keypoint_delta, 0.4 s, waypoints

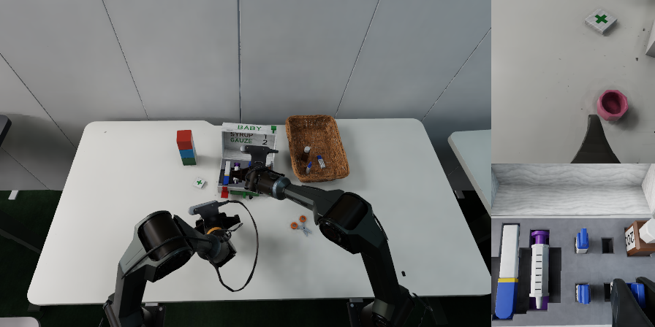R 51 864 525, 6 82 57, 100 0 -9, 10. L -106 910 388, -23 67 70, 95 0 31, 45. Camera 963, 1 84 55, 100 -1 0

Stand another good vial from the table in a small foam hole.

R502517493509500500488500502 L500500500504500501496500498
